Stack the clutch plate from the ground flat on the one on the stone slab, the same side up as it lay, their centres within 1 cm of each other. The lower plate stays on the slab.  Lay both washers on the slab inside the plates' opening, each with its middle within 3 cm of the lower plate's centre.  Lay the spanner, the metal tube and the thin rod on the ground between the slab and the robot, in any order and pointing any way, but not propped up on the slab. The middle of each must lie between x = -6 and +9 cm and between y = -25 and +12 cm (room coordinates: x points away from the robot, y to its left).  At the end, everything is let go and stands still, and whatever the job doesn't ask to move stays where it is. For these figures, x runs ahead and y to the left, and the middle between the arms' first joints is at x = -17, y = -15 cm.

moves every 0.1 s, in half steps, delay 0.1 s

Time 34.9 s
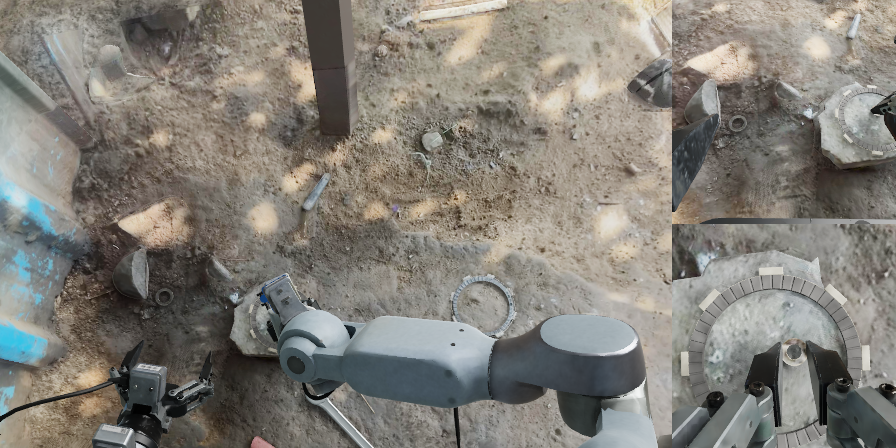C573 R478791301481593533587500549016e572679261 L441746280513561578599500483101e413667140

R499496508
R499496508
R499496508
R498498504
hold
hold
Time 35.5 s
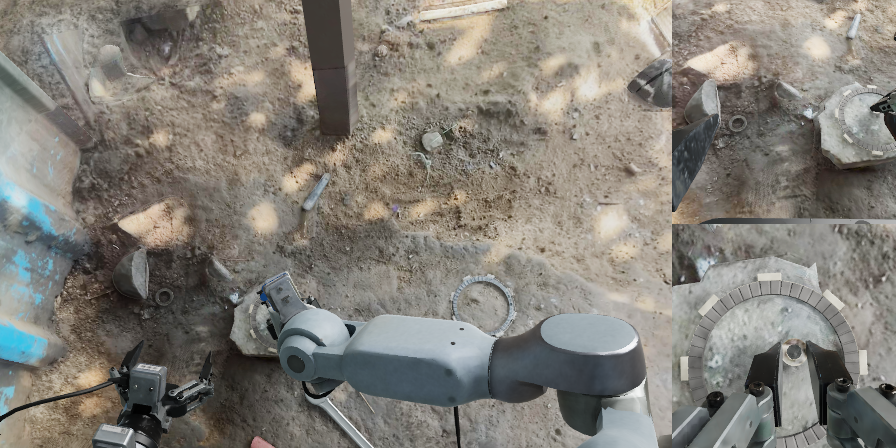C573 R478791302481592533587500549016e572678261 L441746280513561578599500483101e413667140

hold
hold
R500500502500498500514
R500500502500498500510
R502500502500500500507
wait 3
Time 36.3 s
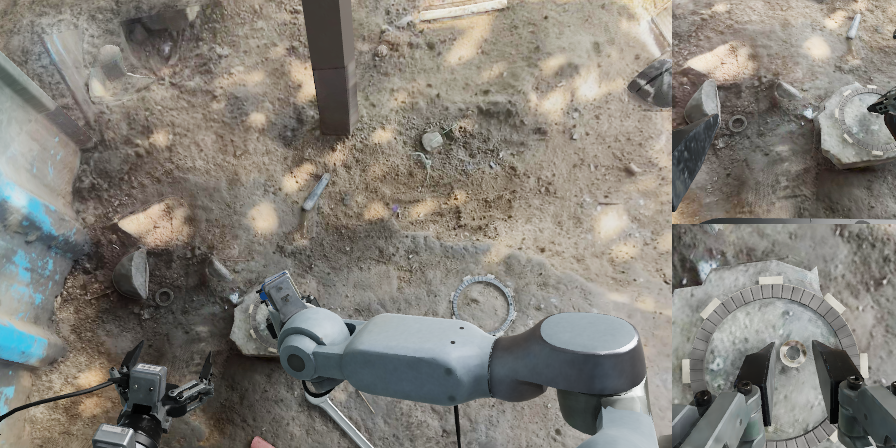C573 R477791303481592533587501549025e573678261 L441746280513561578599500483101e413667140

R516486498
R530470498
R553456502500506498500
R567448502500508498500
R593454499498512498500
R613462501498514498500
